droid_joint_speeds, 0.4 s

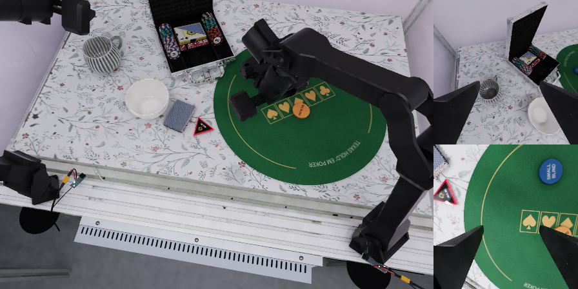R joints -18 109 88 -57 1 6, 285 -112 87, 16 14 -98, 64 -77 -1, 80. L joints 51 69 75 -45 0 0, 340 321 275, 74 -18 -64, -24 -97 0, 86. Camera -112 -67 694, 40 7 -91, 16 -99 -1

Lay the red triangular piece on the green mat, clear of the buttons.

[0.55, 0.65, 0.84, -0.20, 0.01, 0.05, 0.04, 0.00, 0.00, 0.00, 0.00, 0.00, 0.00, 0.00]
